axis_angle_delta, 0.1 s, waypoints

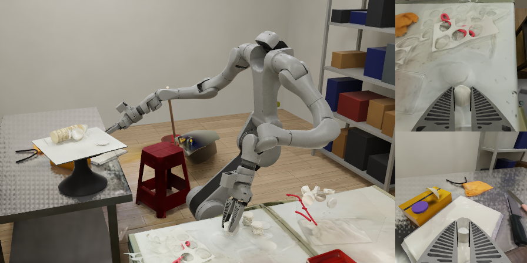R 719 -506 113, 79 -25 -56, -30 -95 1, 25. L 389 471 31, 40 20 -90, 20 -97 -13, 36. Camera 956 1687 911, -32 -88 -34, -94 34 0

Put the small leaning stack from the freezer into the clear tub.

right position: 0.1 0.0 -0.1; rotation: 0.87 -0.49 -0.11 0.8; gripper: 2.6
left position: 0.0 0.0 7.8; rotation: 0.13 -0.99 -0.01 5.6; gripper: 2.6
